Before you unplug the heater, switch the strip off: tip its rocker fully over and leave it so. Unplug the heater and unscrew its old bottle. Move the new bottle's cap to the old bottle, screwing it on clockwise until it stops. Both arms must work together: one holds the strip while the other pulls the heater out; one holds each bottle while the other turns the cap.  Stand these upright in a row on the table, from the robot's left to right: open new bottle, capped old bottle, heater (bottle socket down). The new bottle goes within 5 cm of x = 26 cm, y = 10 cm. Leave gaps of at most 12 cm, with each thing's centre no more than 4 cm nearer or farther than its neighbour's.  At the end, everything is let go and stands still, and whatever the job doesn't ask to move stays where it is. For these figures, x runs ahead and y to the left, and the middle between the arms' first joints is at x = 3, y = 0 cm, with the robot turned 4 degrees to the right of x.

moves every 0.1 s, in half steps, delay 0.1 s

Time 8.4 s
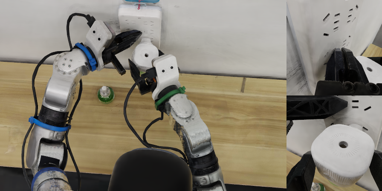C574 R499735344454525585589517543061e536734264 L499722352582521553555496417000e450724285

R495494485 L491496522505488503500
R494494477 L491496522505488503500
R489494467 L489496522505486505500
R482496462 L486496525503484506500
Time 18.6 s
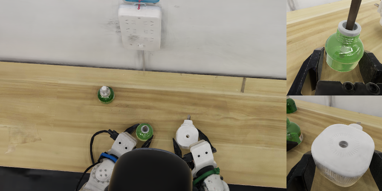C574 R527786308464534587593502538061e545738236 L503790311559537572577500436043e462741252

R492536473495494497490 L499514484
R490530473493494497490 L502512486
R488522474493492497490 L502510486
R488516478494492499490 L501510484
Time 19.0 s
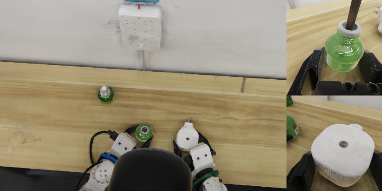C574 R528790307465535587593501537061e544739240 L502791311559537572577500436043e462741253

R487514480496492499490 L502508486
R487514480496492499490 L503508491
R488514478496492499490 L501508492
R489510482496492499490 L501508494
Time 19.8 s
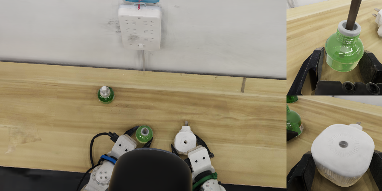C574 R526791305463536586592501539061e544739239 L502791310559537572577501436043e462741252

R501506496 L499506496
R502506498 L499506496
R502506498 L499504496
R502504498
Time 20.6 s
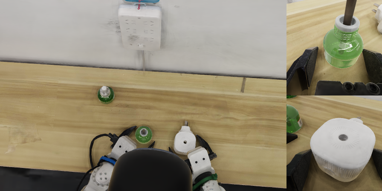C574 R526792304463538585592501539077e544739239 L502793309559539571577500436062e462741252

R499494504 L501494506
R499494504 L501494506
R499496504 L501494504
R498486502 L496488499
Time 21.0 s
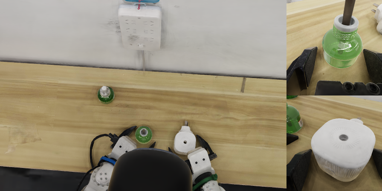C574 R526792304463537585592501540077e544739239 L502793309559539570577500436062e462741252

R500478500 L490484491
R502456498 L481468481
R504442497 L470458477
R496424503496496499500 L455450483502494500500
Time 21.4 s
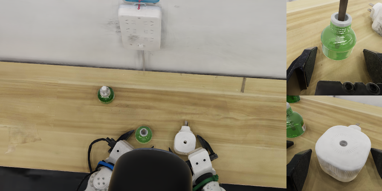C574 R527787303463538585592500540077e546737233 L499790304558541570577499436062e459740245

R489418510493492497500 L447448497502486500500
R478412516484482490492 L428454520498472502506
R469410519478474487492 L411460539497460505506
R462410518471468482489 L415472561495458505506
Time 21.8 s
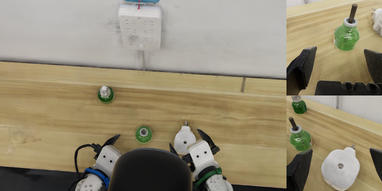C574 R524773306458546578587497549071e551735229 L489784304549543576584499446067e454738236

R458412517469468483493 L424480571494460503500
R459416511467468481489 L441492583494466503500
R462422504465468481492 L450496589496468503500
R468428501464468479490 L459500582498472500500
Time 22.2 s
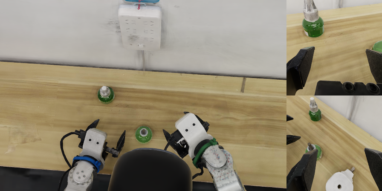C574 R517757311450559564577496564059e556734243 L480782315534546582593499462070e454738238

R471434499462470480493 L461506569496474501500
R483454495469478483494 L471504545496482501500
R490472491474486488500 L478500528498488500500
R492488487481492497500 L486498512500492500500
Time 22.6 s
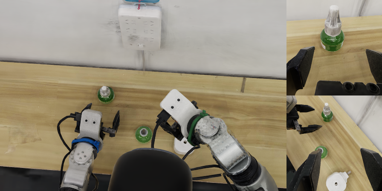C574 R513745313450574545564497577050e559726267 L475783326524548584596499473070e456740246

R491490493490496504500 L492494511
R498494500 L496492511
R503492506 L496490511
R503490508 L495490509
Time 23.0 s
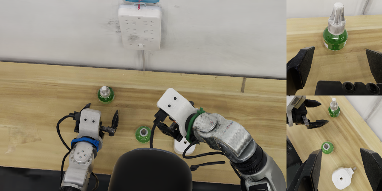C574 R511745311449577538562502579049e560722270 L475783326522549584597499475070e456740247

R501490508 L495490509
R501490506 L495490509
R501494504 L497492507
L499494504
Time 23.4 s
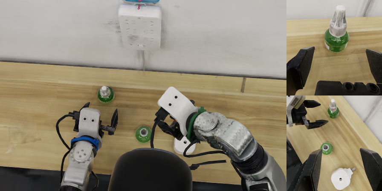C574 R512744312448576539562502578049e561721271 L474783327521549585597499476070e456740247

hold
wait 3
L499506506
L498512514
L498526527
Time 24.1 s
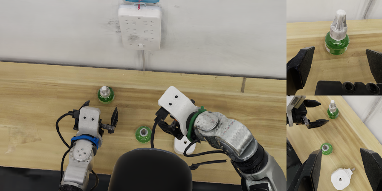C574 R512744312448576539562502578049e561721271 L474782328521548585597499476070e457740248

L500538535
L502542538498500500494
L505542532496500501494
L506536523496500501495
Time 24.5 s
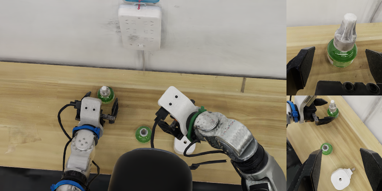C574 R512744312448576539562502578049e561721271 L474786336521547586597499477067e459741257

L507530515
L506522509
L505518505
L506512501498502500467
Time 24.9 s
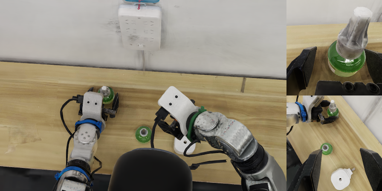C574 R512744312448576539562502578049e561721271 L475790340520548586597499478064e461739266

L506508497498502500467
L507504495500502500479
L508502497500502500488
L506502497500502500489
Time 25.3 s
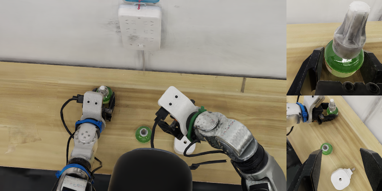C574 R512744312448576539562502578049e561721271 L475791340520548586597499478043e461739267

L506504497498502500489
L506494497
L504484497
L509460492500506500490
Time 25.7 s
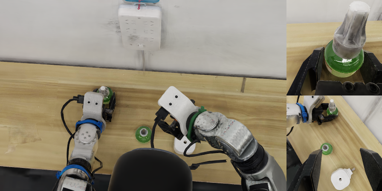C574 R512744312448576539562502578049e561721271 L475791339521548585597498478043e461739265

L515438492502510502490
L539424477502528502490
L563422463502542500490
L587424447502558498490
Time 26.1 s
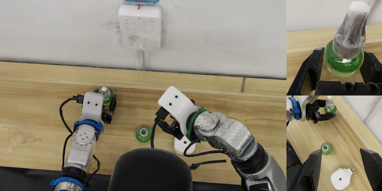C574 R512744312448576539562502578049e561721271 L478782336527549583595499469043e457740257

L597428438502564498490
L597434438502562498490
L594442440500558498490
L588454453500546498490
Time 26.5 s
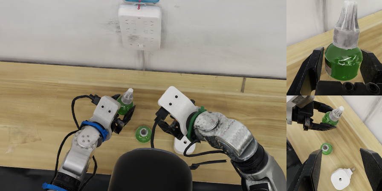C574 R512744312448576539562502578049e561721271 L493771326555548568578500438044e451739253

L579464463500540498490
L561474474500528498490
L541482481500520500490
L520490489500510500490
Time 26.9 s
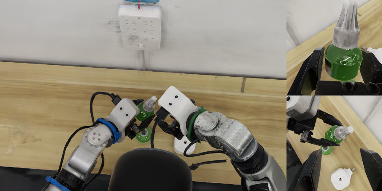C574 R512744312448576539562502578049e561721271 L505765320569547555563499422043e451739255

L509494494
L502496500
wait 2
L500496500505500493490
L502494502510500486490
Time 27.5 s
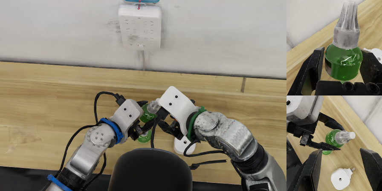C574 R512744312448576539562502578049e561721271 L507764319571547552560498420043e451739256

L500492502520500474490
L499492504526498463490
Re515484504 L499490504531498456490
R498502500e517482503 L497488505533496454490
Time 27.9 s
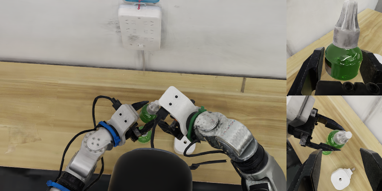C574 R512744313449576540563501578049e561721271 L507764319578527557559499419043e453739254

R486512498 L496488501528498461490
R476522502 L492488501525496468490
R478534514 L494494501515498481490
R477542522e493496509 L492498501506496489490
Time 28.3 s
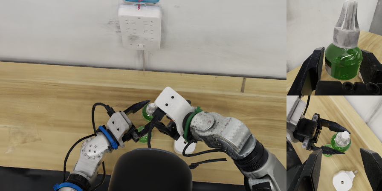C574 R508747313447576538561503579049e561720271 L508762319581503559559500419043e457741255

R476546524e492496511 L496500499
R476546526 L496498503
R482538525
R487532522
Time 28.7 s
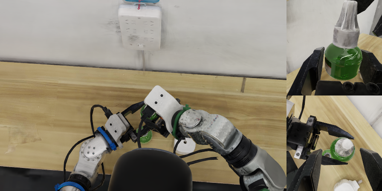C574 R504754315447576538561503579049e559720273 L507762319581502559559500419043e458741256

R495520519
R496512515
R502504512502504498467
R504500510502504498467
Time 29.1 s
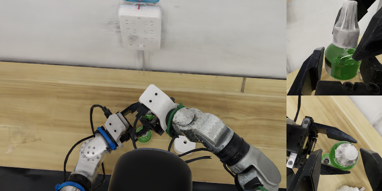C574 R502757318448577538562503578037e557721273 L507762319580501560560499420043e458741256

R505500505502502498480
R500498500500500500491
R500498500500500502491
R500498500500500502491
L500500500500500500521
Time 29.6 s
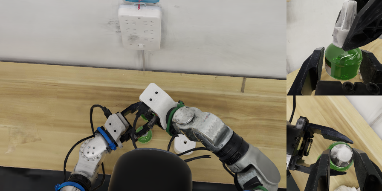C574 R503758318450577540563501578027e557721274 L507762319580501560560499420043e458741256

L500500500500500500521
L500500500500500500515
R503500504
hold
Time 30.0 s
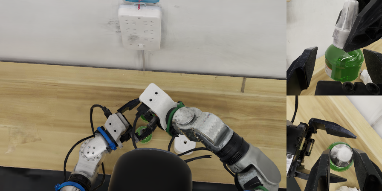C574 R502757318449576539562502578027e557721274 L507762319580501560560499420062e458741256

hold
R502500502
L500502498495498507500
L500504498490496512500
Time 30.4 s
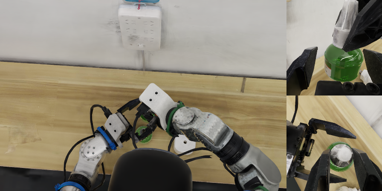C574 R502757318448576539562502578027e557721274 L507762319580501560560499420062e458741256

L501508496482494523500
L501512496475492532500
L501512494472490537500
L501512494470490537500
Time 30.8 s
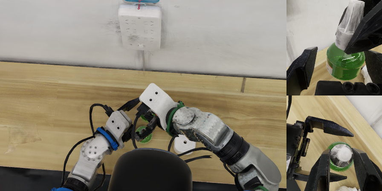C574 R502757318449576539563502578027e557721274 L506763320575517564565497424062e455740251

L497512494475492532500
L497512494482494525500
L495510495490496516500
L497506496495498509500
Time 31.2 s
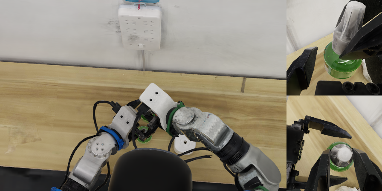C574 R502757318449576539563502578027e557721274 L506764319567538563569497428062e453740250

hold
hold
hold
hold
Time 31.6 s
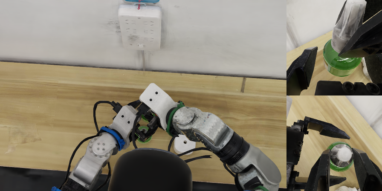C574 R502757318449576539563502578027e557721274 L506764319567540563570498428062e453740250

L500500498500500502469
L498502498500500502469
L498502498500500500481
L502500498500502500488
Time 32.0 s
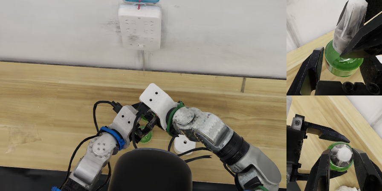C574 R502757318449576539562502578027e557721274 L506764319566540564570499429044e453740250

L500500498500502500489
L502500498500502500489
R500498502500492500490 L502500498500508500490
R500498502500484500490 L502500498500516500490
R500496500502466500490 L502502498500534498490
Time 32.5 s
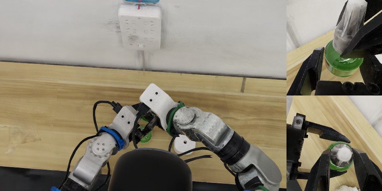C574 R502757318448577537561503580026e558720274 L506764319567540562568500427043e453740251

R498494502502454500490 L501504496498546498490
R498494500502442500490 L501504496498554498490
R496494499502438502490 L499508494496556499490
R496492499502438502490 L499510492496554499490
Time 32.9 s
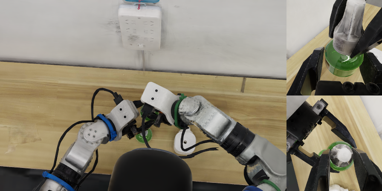C574 R502757318440577522537503593026e560714278 L507764318582539541544501410043e449738259

R495490497500440502490 L497512492494552499490
R495488497500444502490 L495514493494546501490
R496484499501448504490 L493514493496542501490
R494482499503450506490 L493516495496538501490
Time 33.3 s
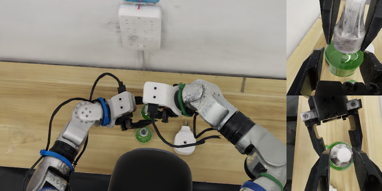C574 R503756317436577501506504600026e558709281 L508764317591539512513500401043e450734271

R494478501503452504490 L493516497496536501490
R496478501503464504490 L494516499496520501490
R498482502502476502490 L494512501496504501490
R507490503500496500490 L497502507500482500490
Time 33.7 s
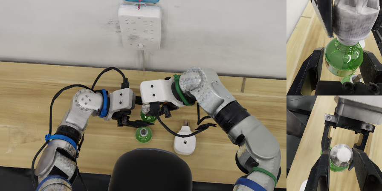C574 R501753317435575485480502598027e554708284 L507767315592540493494498400043e454732278

R507494505500508498490 L500498512502468500490
R505494503500512498490 L501492516504468499490
R503494504500512500490 L500488522504474499490
R500494502498508502490 L499488520504484497490
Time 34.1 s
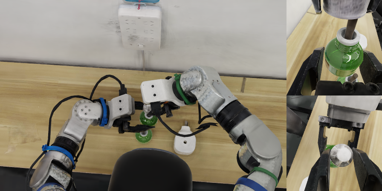C574 R502752317437576486481502598027e555707284 L507768314591540505506497400043e451734273

R498496502 L499490518504490497490
L497492517504492499490
L496492515502494500490
R502498502 L496492515
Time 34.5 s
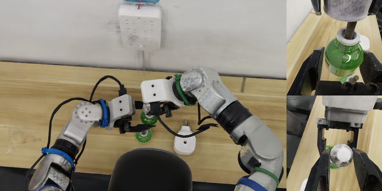C574 R502752317436576487483502598027e555707284 L507768315591540508510498401043e450735271

L496492515
L496494513
L497496509
L499496506
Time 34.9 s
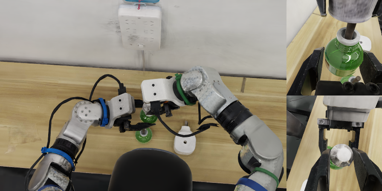C574 R501752317435575487483502599027e555707284 L507767316591540509511498401043e450734271

L501498504
hold
hold
hold
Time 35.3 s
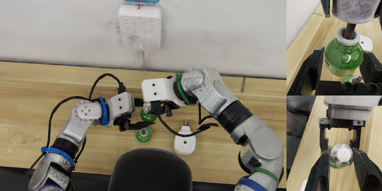C574 R502752317435575488484502599027e556706284 L507767317591540510512498401043e450735271

R500494500 L500500500500498498490
R500488500 L500502500500496498490
R500476500 L496504501500488500490
R496466501 L493506497500482500490
R496468501 L469504497500470500490
R496476499 L445504499502460502490
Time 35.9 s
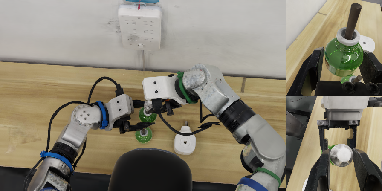C574 R502749317435575488485503599027e556705284 L506768316590539518520498402043e449735268

R500484498510488498490 L423508498502450502490
R504486497516478497490 L417508499504444499490
R512486498527462494490 L420524497502438500490
R518488497533452493490 L430538493504436499490
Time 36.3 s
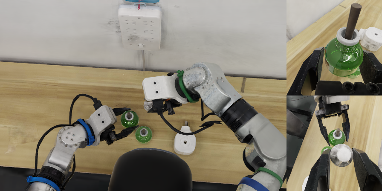C574 R502746317436575487478499598027e557704284 L493771315580541543549497413043e445736255

R522488498537448492490 L442552489504436501490
R522488496539446492490 L441566483503436504490
R522488496539446490490 L446570478499442506490
R522488496539444490490 L449568476499448506490
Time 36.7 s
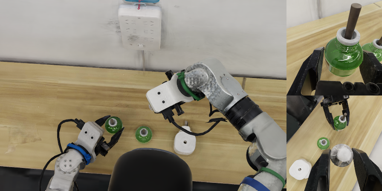C574 R506743316442580485451481585027e558702284 L483780314557539572579497439043e449738244

R522488496537444490490 L466556479499468506490
R522488496537446492490 L481548481499482504490
R522488496537446492490 L496538487
R524488498539446492490 L503534483
